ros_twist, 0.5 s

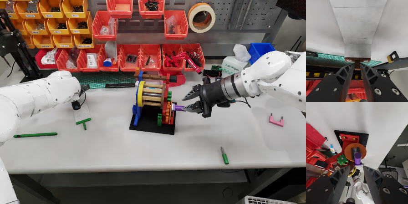R 530 -27 186, 18 70 -69, -98 5 -21, 34. L 668 477 56, 61 35 -71, -50 87 0, 13. Camera 85 38 672, 67 7 -74, 10 -99 0

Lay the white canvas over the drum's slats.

right_twist: {linear: {x: 0.000, y: 0.000, z: 0.000}, angular: {x: 0.00, y: 0.00, z: 0.00}}
right_gripper: {position: 0.033}
left_twist: {linear: {x: -0.101, y: -0.058, z: 0.165}, angular: {x: 0.01, y: 0.00, z: 0.00}}
left_gripper: {position: 0.000}
